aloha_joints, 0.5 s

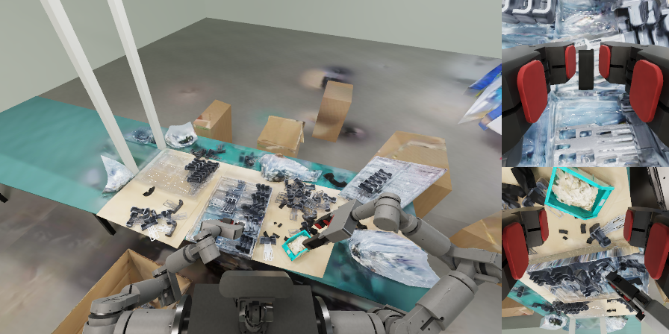R joints 25 36 9 -110 -68 -90 7, 418 -305 238, 22 31 -93, -81 58 0, 106. L joints -116 -101 154 -113 7 106 -49, 549 76 90, 57 -25 -78, -33 -94 7, 41. Camera -116 28 1238, 70 -2 -71, 0 -100 3
[-2.031, -1.766, 2.688, -1.970, 0.121, 1.845, -0.860, 0.39, 0.428, 0.634, 0.165, -1.927, -1.187, -1.563, 0.124, 1.00]

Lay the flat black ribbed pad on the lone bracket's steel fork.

[-2.025, -1.765, 2.685, -1.960, 0.127, 1.829, -0.855, 0.33, 0.427, 0.632, 0.166, -1.932, -1.187, -1.556, 0.121, 1.00]
